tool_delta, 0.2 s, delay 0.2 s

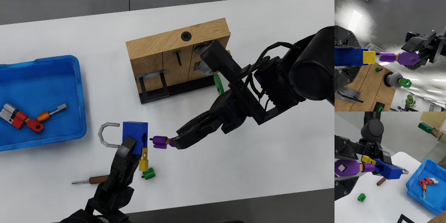R 29 882 138, -68 66 -31, 38 68 63, 30. L -75 938 136, 36 -41 84, 45 86 23, 28. Camera 1178, 0 98 22, 100 0 0

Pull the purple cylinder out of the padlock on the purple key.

R502516525494505486470 L472483483500500500472
